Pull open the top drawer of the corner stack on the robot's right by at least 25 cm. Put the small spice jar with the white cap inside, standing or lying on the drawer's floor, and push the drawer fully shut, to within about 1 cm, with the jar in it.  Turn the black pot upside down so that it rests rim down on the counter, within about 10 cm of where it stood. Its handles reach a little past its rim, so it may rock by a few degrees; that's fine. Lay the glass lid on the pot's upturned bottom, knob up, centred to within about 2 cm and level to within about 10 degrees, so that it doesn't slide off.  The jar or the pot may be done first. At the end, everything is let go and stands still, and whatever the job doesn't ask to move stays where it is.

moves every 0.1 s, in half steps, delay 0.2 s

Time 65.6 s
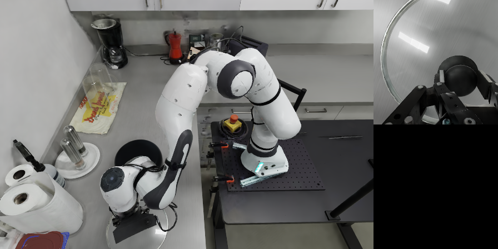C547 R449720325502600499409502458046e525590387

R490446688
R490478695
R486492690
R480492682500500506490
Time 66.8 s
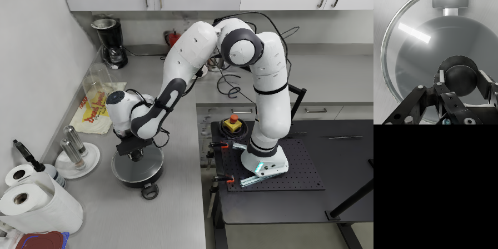C547 R441710397505600500410504458046e536578410

R485474518501500508490
R485474508502500510490
R485474506502500510490
R485474506502500510490
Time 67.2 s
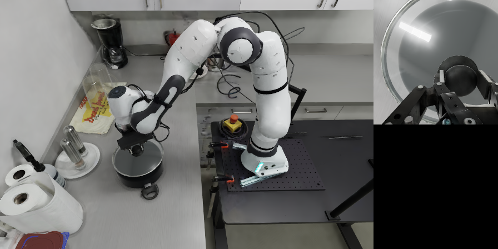C547 R440710403504600499410503457046e536578412

R485476506502500510490
R489478507502500507490
R495482506
R502490504
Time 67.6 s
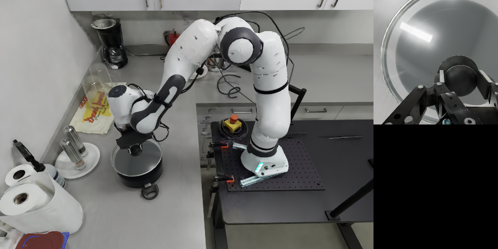C547 R439709403502600499409501457046e537578412

R504498501
R507504498
R507506498
R504504498
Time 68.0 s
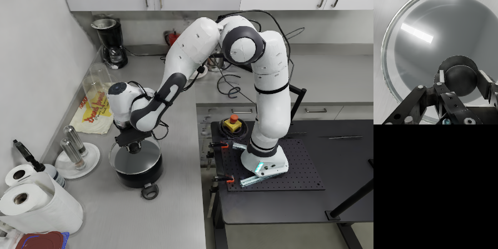C547 R438706403500600500409500458046e538577412

hold
hold
hold
hold
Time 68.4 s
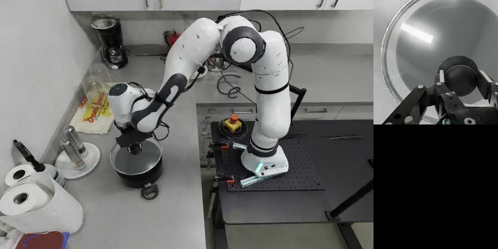C547 R439707403500600500410500457046e538577411

R499516504
R499534507
R499548507
R499558504
R496556502
R492550501
R492536501
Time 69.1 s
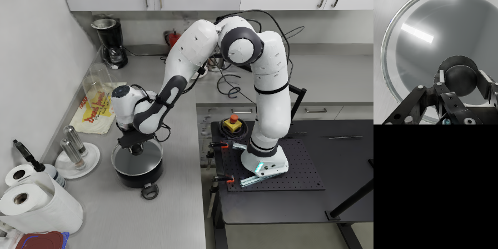C547 R440711404500600499409500458046e537578412

R490524502
R490516502503498500520
R489510504504498501520
R489494504504498501521
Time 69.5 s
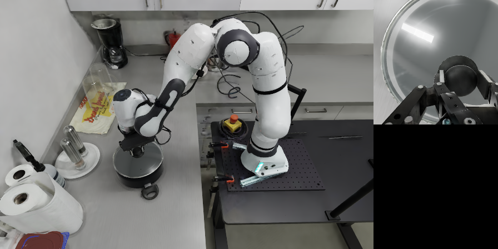C547 R440715404500600498409499458046e535580412

R492478504503498500516
R499450502503500497527
R504424501501500496521
R511414499501500493519
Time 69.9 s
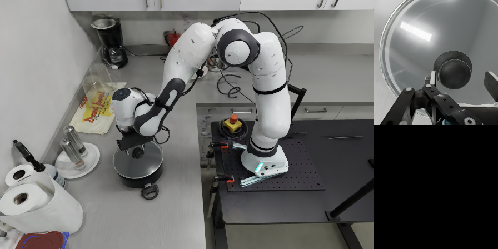C547 R438713404498600499410498457068e535579412

R515412497498500493509
R519432496498500493500
R519452496496500492500
R519480496495500490500
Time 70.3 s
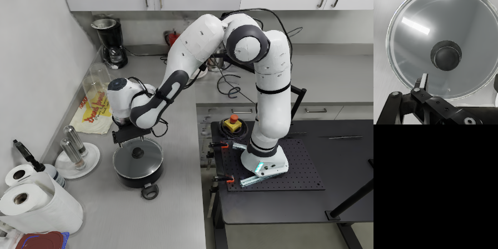C547 R436699405496600502410498457088e541575410

R518498497495500490500
R515510497495500490500
R515512497494500492500
R514512496494500492500
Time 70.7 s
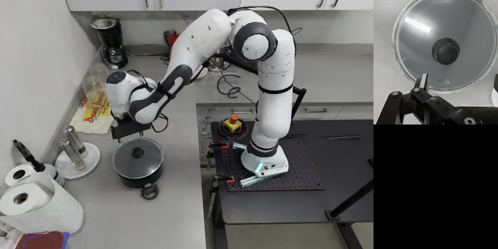C547 R437694405496600502410498457088e544573409

R514512496494500492500
R510512498495500493500
R505510497
R501508498
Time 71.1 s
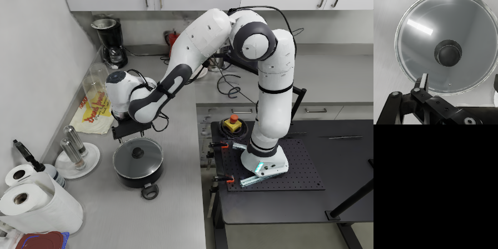C547 R438694405498600501410499457088e544573409

R497506497
R496504499
R496500499
R496498499
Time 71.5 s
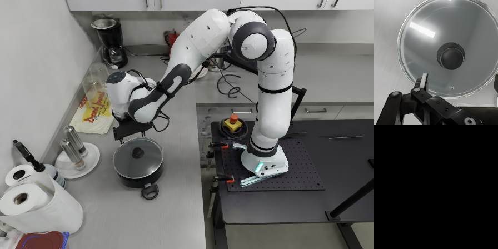C547 R439695404500600500410500457088e544573410

R497498500
hold
hold
hold
